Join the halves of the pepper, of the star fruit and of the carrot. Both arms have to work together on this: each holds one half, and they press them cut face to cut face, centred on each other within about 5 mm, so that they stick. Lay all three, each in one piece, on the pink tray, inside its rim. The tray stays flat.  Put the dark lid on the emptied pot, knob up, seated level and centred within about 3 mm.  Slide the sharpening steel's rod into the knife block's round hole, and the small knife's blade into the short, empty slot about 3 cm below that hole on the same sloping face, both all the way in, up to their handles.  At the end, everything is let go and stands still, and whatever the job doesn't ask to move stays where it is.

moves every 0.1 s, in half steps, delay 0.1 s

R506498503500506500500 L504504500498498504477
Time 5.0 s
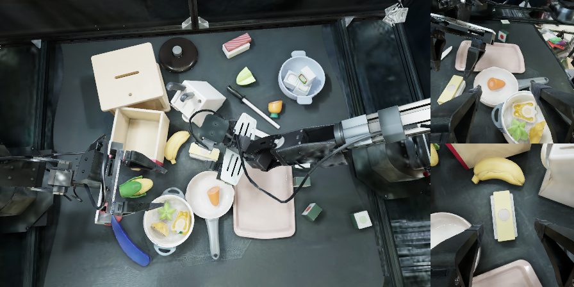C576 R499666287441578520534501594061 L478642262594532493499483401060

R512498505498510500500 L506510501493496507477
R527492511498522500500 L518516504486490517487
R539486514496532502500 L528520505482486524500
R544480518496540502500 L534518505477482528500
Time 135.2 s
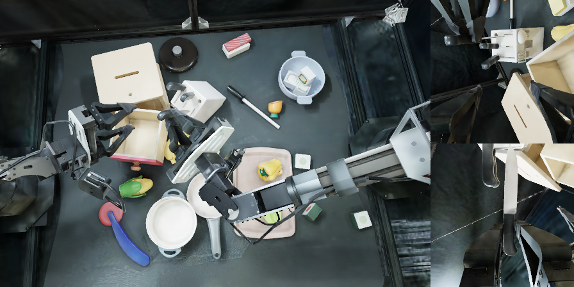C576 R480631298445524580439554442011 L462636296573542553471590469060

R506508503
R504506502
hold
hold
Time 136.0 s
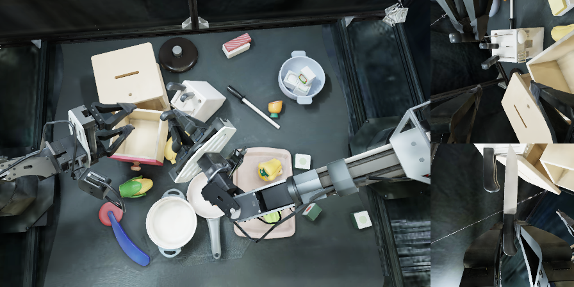C576 R481632298445524580438553442011 L462636296573542553471590469060

R502508502
R504510502
R504512504
R502510504
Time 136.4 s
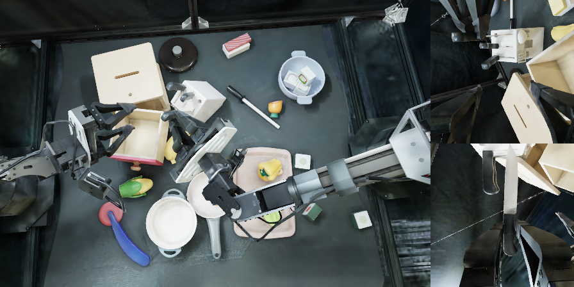C576 R481633298445524580438553442011 L462636296573542553471590469060

R504508504
R504508504
R501506506
R501504506
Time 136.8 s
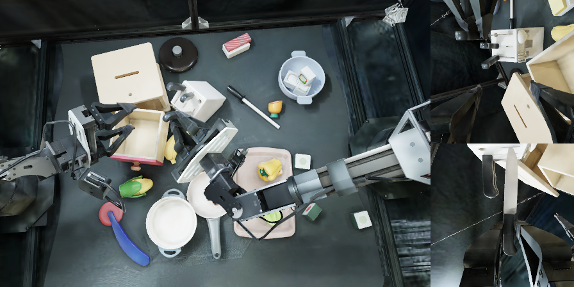C576 R482634298444524580438553442011 L462636296573542553471590469060

R501504506
R501504506
R501502506
R500502504
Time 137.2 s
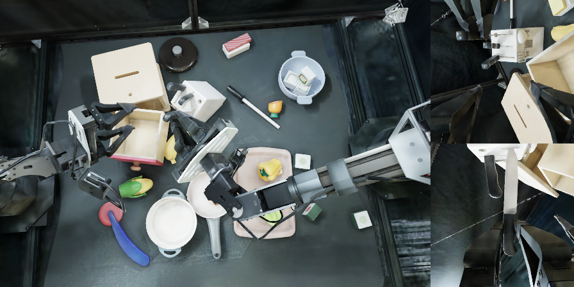C576 R482634299444524580438553442011 L462636296573542553471590469060

hold
hold
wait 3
R502502500500500500507
R502504502
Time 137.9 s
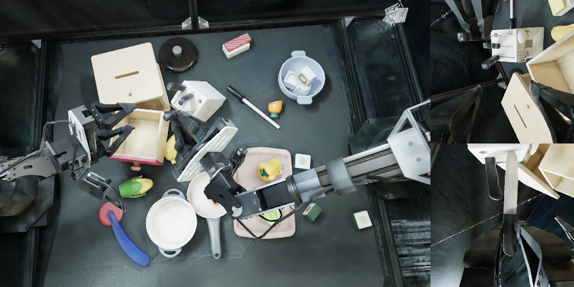C576 R482634299445524580438553442011 L462636296573542553471590469060

R503510506
R507514509
R511522513
R513528515
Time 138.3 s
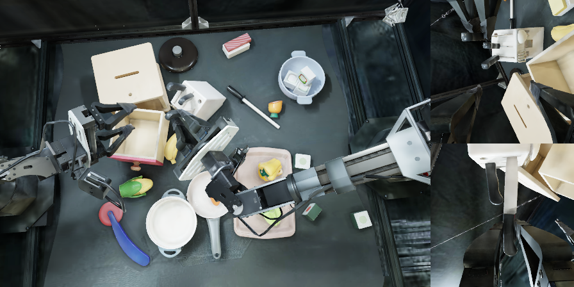C576 R483636300445524580438553442011 L462636296573542553471590469060

R514536519
R516540520
R514532517
R513526515
